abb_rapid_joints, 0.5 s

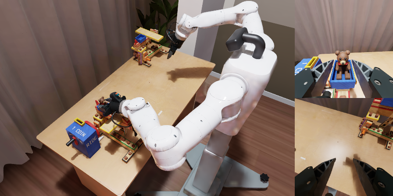R joints 20 -24 -28 -103 120 54 -26, 480 -261 212, 35 13 -93, 33 -94 0, 49. L joints 9 -13 19 -114 -89 -6 36, 540 304 217, 93 -1 -37, -2 -100 -2, 49. Camera -79 816 1036, 39 -58 -71, -83 -56 0
T_ROB_R: MoveAbsJ [20.5,-24.5,-28.2,-103.0,120.4,53.6,-26.2], vmax, fine, tool0;
T_ROB_R: g_MoveTo 48.9;
T_ROB_L: MoveAbsJ [9.2,-12.6,18.8,-113.8,-88.8,-6.1,35.7], vmax, fine, tool0;
T_ROB_L: g_MoveTo 49.0;

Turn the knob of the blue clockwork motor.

T_ROB_R: g_MoveTo 49.8;
T_ROB_L: MoveAbsJ [2.2,-8.0,13.3,-118.1,-102.2,4.6,37.9], vmax, fine, tool0;
T_ROB_L: g_MoveTo 49.8;
